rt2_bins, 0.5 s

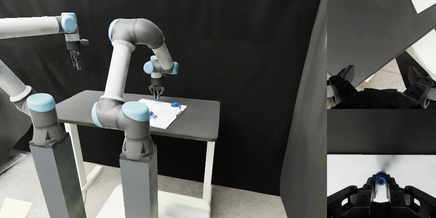R 646 -161 55, 0 0 -100, -19 -98 0, 14. L 330 253 326, 2 1 -100, -67 -74 -3, 85. Camera -807 -576 585, 90 22 -38, 24 -97 -1

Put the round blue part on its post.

0 129 128 123 128 128 128 254 128 128 128 128 128 128 0
